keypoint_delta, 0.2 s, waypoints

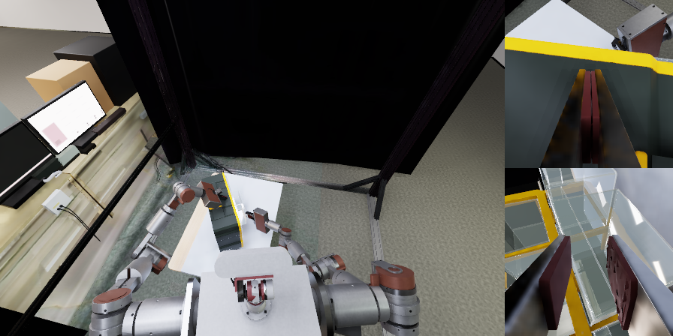R -66 1291 761, -77 30 57, 11 93 -35, 21. L -192 1056 732, 61 73 30, 44 0 -90, 0. Camera 1387, -2 74 67, 100 3 0

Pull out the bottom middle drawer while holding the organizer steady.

R502501500501506497500498500 L500500500500500500500500500
